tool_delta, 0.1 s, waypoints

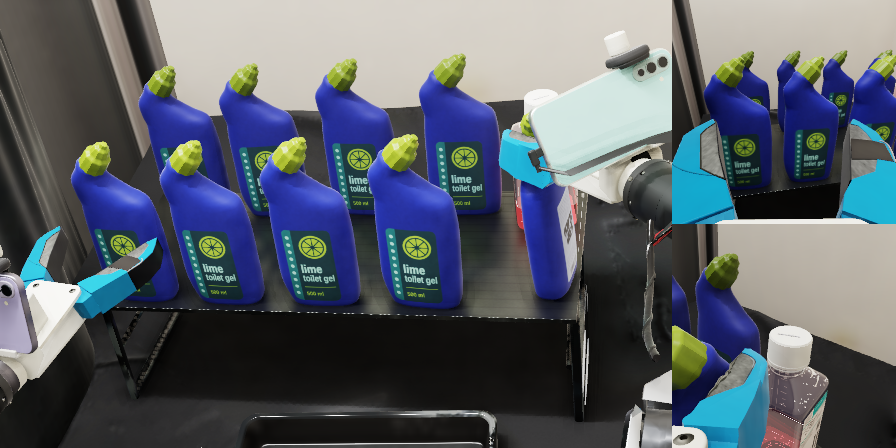R 133 541 902, -34 14 93, 94 -4 35, 49. L -330 549 813, 37 -1 93, 93 1 -37, 111. Camera 883, -9 57 82, 99 16 0

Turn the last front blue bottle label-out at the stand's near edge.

R529468494533511500462 L501500500499501500499
